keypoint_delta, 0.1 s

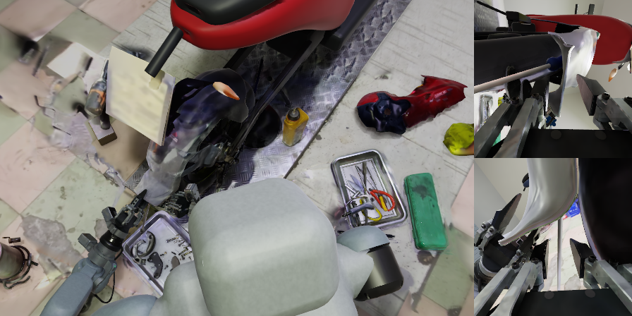R -264 1155 428, -96 1 29, 25 49 83, 29. L -273 1103 417, 58 -30 75, -22 -95 -21, 35. Camera 1443, 0 90 44, 100 0 0

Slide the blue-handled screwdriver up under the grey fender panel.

R500500502499498498503502505 L497501500499496500501504501
